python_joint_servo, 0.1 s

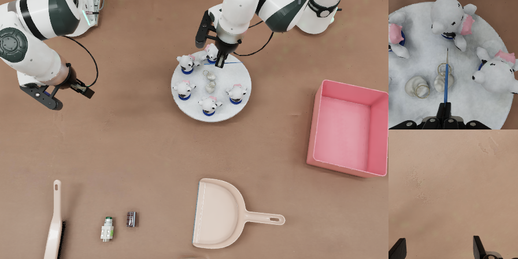R joints 34 -1 -15 -129 4 114 50, 426 -367 219, -23 -2 -97, -53 -84 14, 78. L joints -28 4 -25 -134 -6 141 59, 310 100 176, -3 -13 -99, -96 29 0, 3. Camera 871 32 1047, -34 -2 -94, 0 100 -2
right.servo_j([0.585, -0.025, -0.259, -2.250, 0.074, 1.996, 0.872])
right.gripper.move(0.078)
left.servo_j([-0.488, 0.065, -0.444, -2.338, -0.103, 2.464, 1.029])
left.gripper.move(0.003)

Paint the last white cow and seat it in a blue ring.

right.servo_j([0.587, 0.023, -0.259, -2.192, 0.113, 1.958, 0.836])
left.servo_j([-0.489, 0.060, -0.443, -2.347, -0.105, 2.465, 1.030])
left.gripper.move(0.000)
